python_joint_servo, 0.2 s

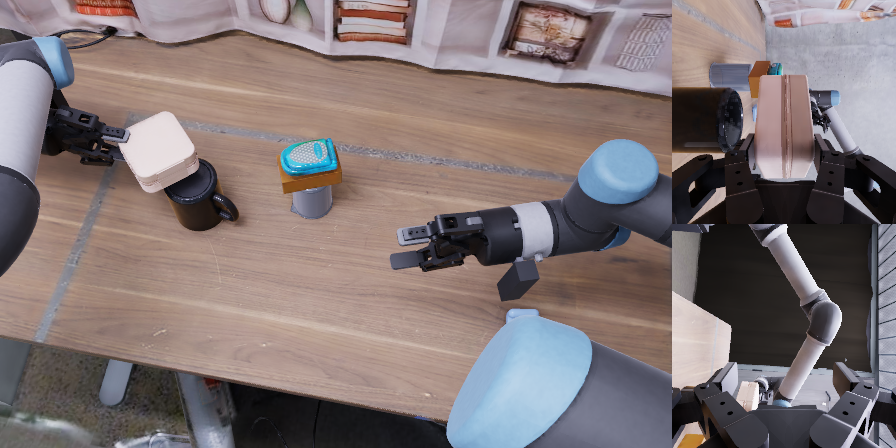R joints -197 -66 96 -29 -36 86, 449 -42 270, -32 95 1, -6 -3 100, 85. L joints -157 -38 59 -27 -156 85, 595 409 182, -1 -100 -4, 0 -4 100, 48. Camera 93 -21 1045, 44 8 -90, 17 -99 0
right.servo_j([-3.447, -1.152, 1.672, -0.507, -0.634, 1.494])
right.gripper.move(0.085)
left.servo_j([-2.732, -0.657, 1.037, -0.466, -2.720, 1.491])
left.gripper.move(0.048)

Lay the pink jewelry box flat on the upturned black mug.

left.servo_j([-2.761, -0.677, 1.116, -0.531, -2.750, 1.485])
left.gripper.move(0.008)
